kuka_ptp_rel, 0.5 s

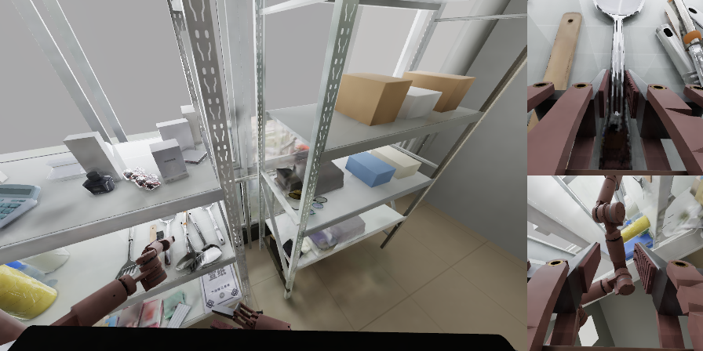R joints -117 109 58 -78 109 38 -20, 202 123 226, 27 96 -3, -52 12 -84, 37. L joints -86 -96 105 -77 47 50 -78, 562 484 19, 65 30 -70, 42 -91 -1, 17. Torso joints 406. Base. Camera 58 -1 811, 79 1 -61, 1 -100 0

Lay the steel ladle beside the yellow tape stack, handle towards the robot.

R: GRIP(37.5)
L: PTP_REL {A1 -0.06, A2 -0.01, A3 -0.02, A4 0.13, A5 0.11, A6 -0.15, A7 -0.11}
L: GRIP(30.2)
